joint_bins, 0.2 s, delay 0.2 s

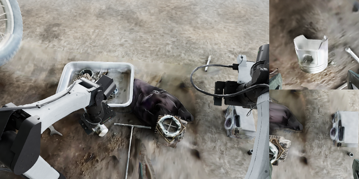R joints -13 78 98 -85 -6 -11, 272 -299 304, 44 0 -90, -1 -100 -1, 98. L joints -25 92 63 -61 0 -71, 245 137 79, 0 0 -100, 71 -70 0, 81. Camera -100 -39 830, 58 6 -81, 11 -99 0

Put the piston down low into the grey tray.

128 128 128 128 128 128 255 128 130 123 135 128 128 207
